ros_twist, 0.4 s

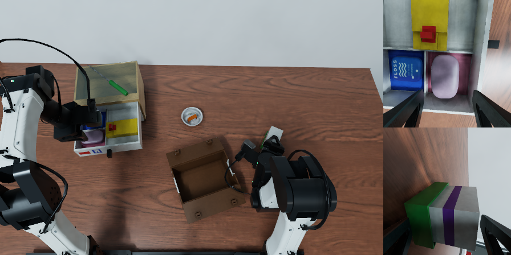R 380 -301 43, 87 -35 -35, 30 -19 93, 75. L 362 308 179, 8 -23 -97, -98 -20 -3, 54. Camera 18 -35 879, 46 1 -89, 2 -100 -1

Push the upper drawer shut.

right_twist: {linear: {x: -0.061, y: 0.015, z: 0.078}, angular: {x: 0.05, y: 0.03, z: -0.04}}
right_gripper: {position: 0.076}
left_twist: {linear: {x: -0.105, y: -0.033, z: -0.011}, angular: {x: -0.19, y: -0.22, z: 0.63}}
left_gripper: {position: 0.054}
